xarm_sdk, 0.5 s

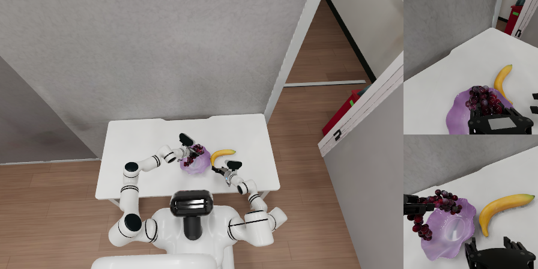R 422 -140 84, 61 36 -70, 8 -91 -40, 63. L 507 4 164, 45 -39 -81, -65 -76 1, 41. Camera -126 -43 1468, 50 0 -87, -2 -100 -1
right.set_servo_cartesian([422.2, -140.2, 84.1, -150.0, -35.9, -13.9])
right.set_gripper_position(850)
left.set_servo_cartesian([506.5, 4.5, 163.9, 179.5, -36.2, -39.9])
left.set_gripper_position(554)

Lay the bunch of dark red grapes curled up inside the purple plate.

right.set_servo_cartesian([422.3, -140.1, 84.2, -150.0, -35.9, -13.9])
left.set_servo_cartesian([508.0, -1.1, 151.2, 179.7, -36.3, -40.0])
left.set_gripper_position(4)
